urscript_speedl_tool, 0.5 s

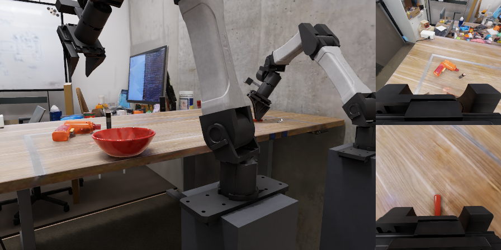R 309 183 1182, -53 85 4, 8 0 100, 40. L -297 -9 761, -58 65 49, 64 0 77, 45. Camera 202, 0 18 98, 100 0 0

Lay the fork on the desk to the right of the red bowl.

speedl(in_tool([0.000, 0.000, 0.000, 0.00, 0.00, 0.00]), a=5) # right
rq_move(255) # right
speedl(in_tool([0.000, 0.000, 0.000, 0.00, 0.00, 0.00]), a=5) # left
rq_move(95) # left
